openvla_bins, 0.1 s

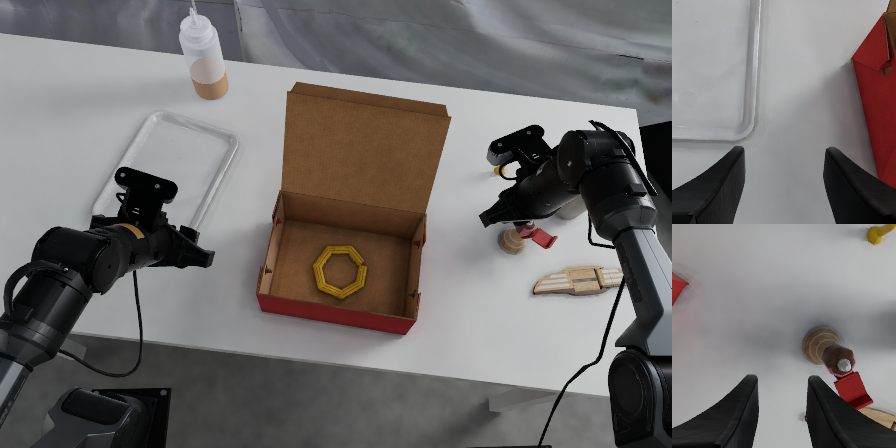R 272 -21 776, -6 25 97, 91 -39 16, 27. L -229 14 728, 13 -10 99, 95 30 -9, 47. Camera 851, 5 -41 -91

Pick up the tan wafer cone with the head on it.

134 129 132 126 126 123 71 128 128 128 128 128 128 121
